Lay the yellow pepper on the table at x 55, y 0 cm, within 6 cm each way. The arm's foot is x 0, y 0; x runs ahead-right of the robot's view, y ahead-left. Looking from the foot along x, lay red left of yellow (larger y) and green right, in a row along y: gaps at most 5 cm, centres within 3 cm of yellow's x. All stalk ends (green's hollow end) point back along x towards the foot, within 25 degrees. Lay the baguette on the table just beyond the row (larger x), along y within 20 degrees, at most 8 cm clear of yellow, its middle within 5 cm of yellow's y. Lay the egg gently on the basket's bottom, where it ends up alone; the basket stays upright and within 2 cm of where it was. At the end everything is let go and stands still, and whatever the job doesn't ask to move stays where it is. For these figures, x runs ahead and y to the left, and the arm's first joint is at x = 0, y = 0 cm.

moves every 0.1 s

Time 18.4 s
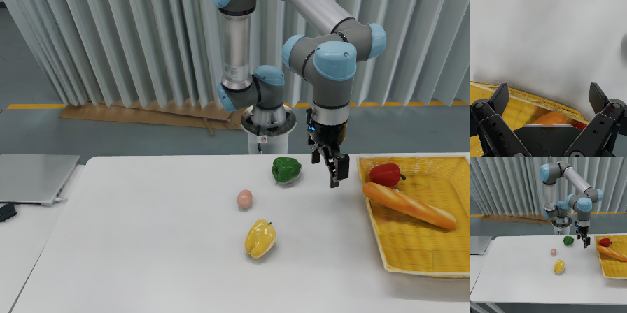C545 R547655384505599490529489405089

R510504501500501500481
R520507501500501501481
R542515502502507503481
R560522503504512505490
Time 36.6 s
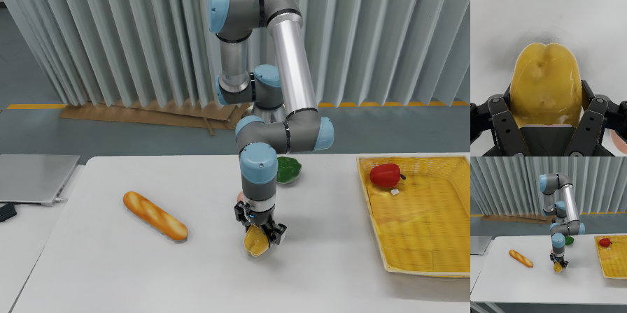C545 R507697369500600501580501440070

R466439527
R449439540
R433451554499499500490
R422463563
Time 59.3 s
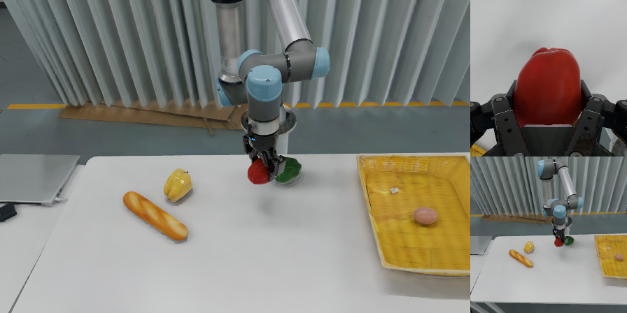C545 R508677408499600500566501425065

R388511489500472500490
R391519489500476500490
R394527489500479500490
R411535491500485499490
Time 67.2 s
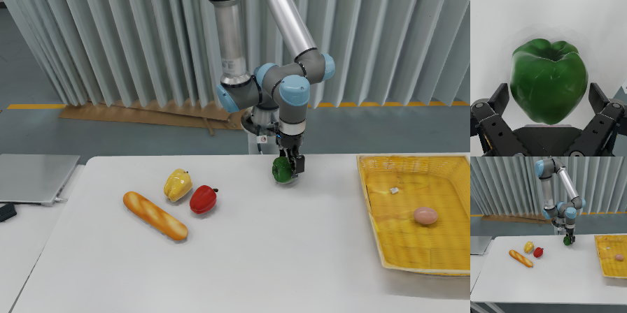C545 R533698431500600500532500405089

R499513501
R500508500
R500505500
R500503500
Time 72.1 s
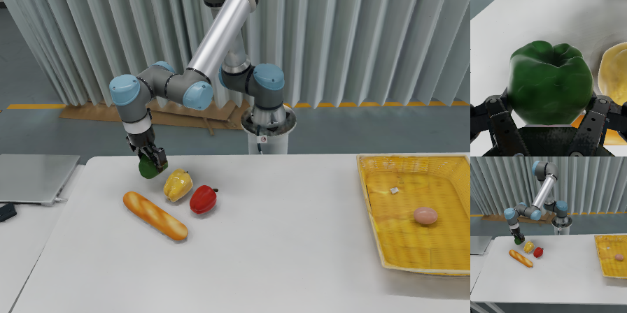C545 R423693433500600500418500557073

R499513501
R500508501
R500505501
R500503500
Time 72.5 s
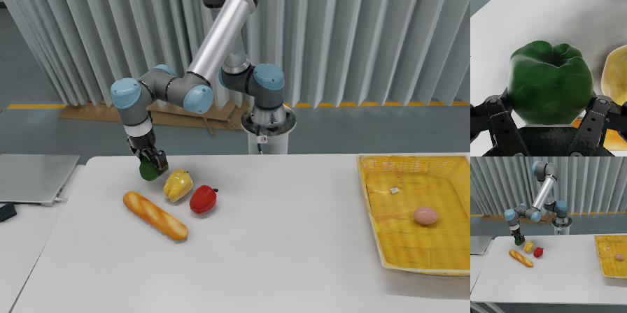C545 R423695433500600500418500557073

R500503500
R500502500
hold
hold
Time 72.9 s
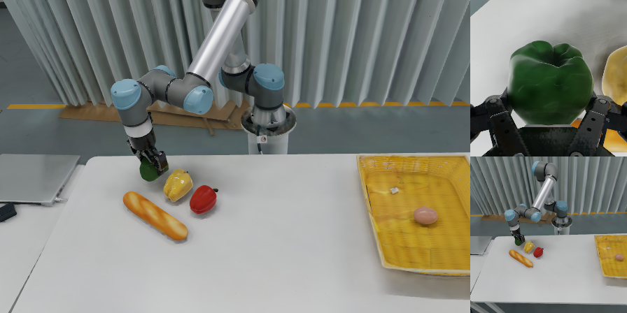C545 R423695433500600500418500558073

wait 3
R499505500
R499510500
R499513500
R500514500
R500513500
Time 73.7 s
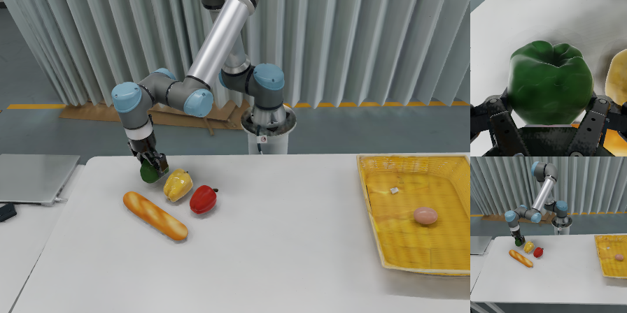C545 R423698434500600500418500558073

R500511500
R500507500
R500505500
R500502500
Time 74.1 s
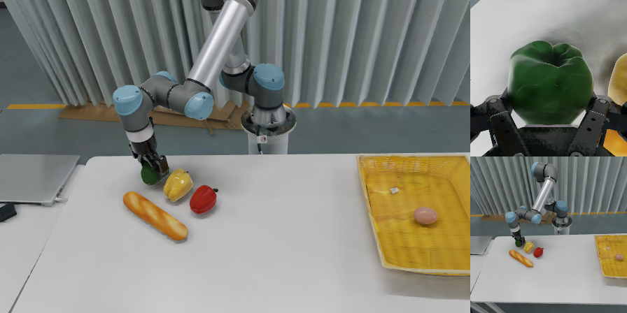C545 R423700434500600500418500558073

hold
hold
hold
R500500500500500500516
R500500500500500500516
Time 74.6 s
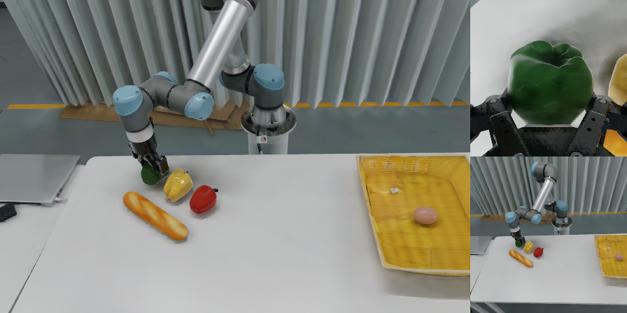C545 R423700434500600500418500558073

R500500500500500500516
R500500500500500500516
R500490500500500500515
R500480500
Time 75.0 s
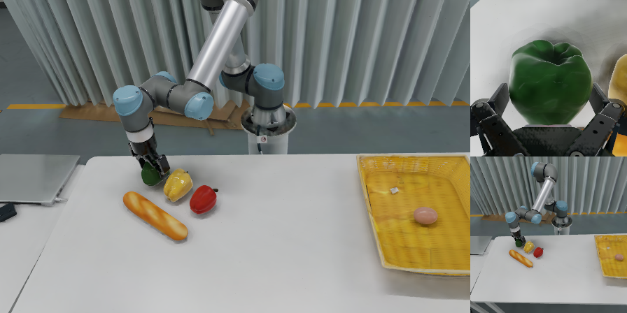C545 R423700434500600501418500558089

R500458500
R500438500
R503422503
R506411506
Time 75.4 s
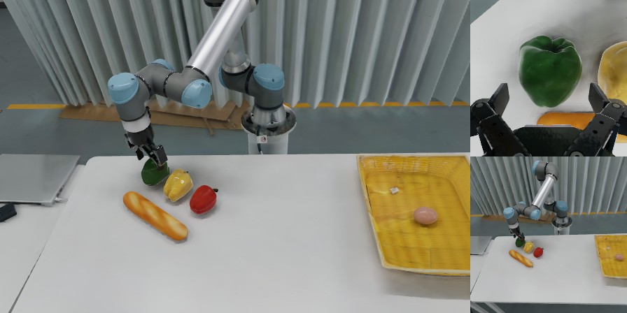C545 R423688434500600501418500558089

R515419515
R524430522
R528450525
R528467526
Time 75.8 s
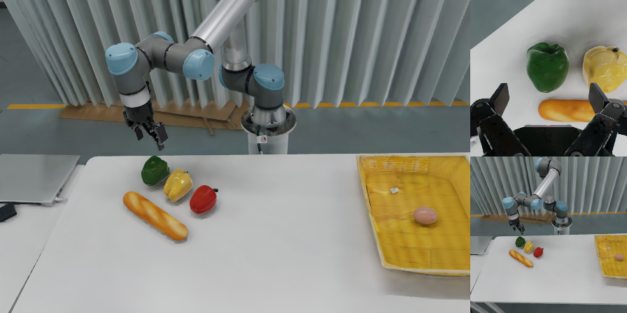C545 R427671438500600501418500558089

R522481520
R515490513
R509495507
R505497503
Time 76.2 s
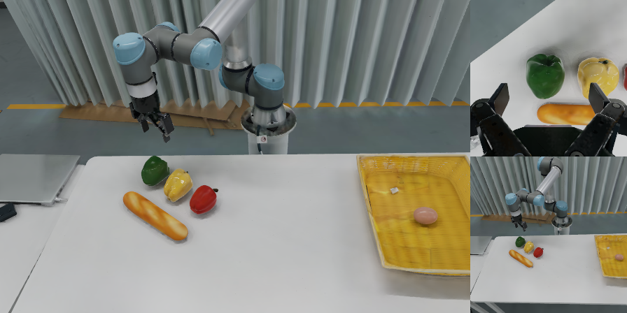C545 R431668442500600501418500558089

R503498502
R502498501
hold
hold
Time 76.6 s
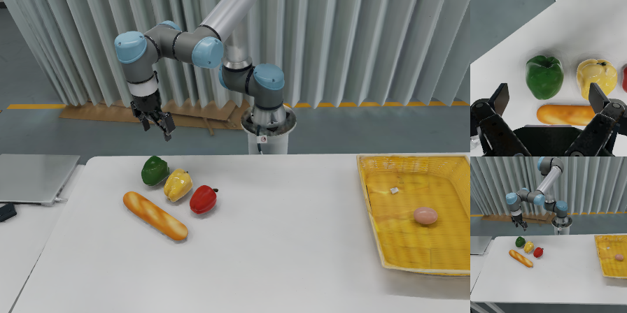C545 R432668443500600500418500558089

hold
hold
hold
hold
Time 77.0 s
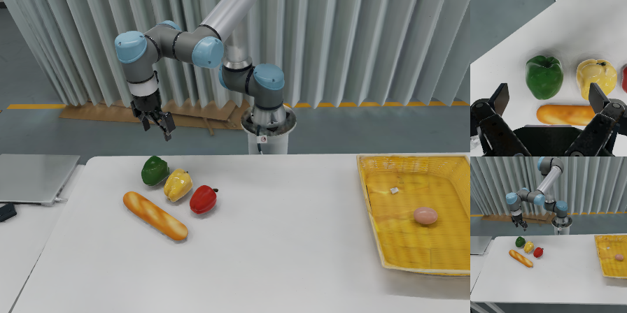C545 R432667443500600500418500558089

hold
hold
hold
hold
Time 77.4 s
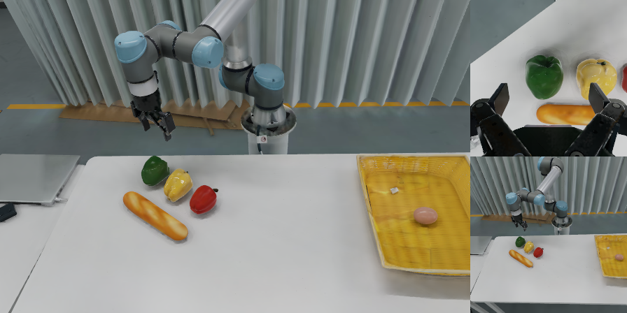C545 R432667442500600500418500558089

hold
hold
hold
hold
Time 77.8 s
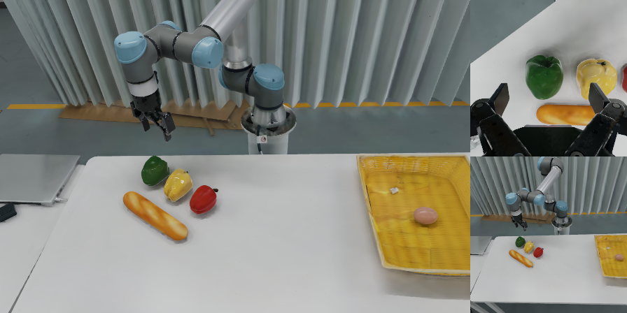C545 R432667442500600500418500558089

done
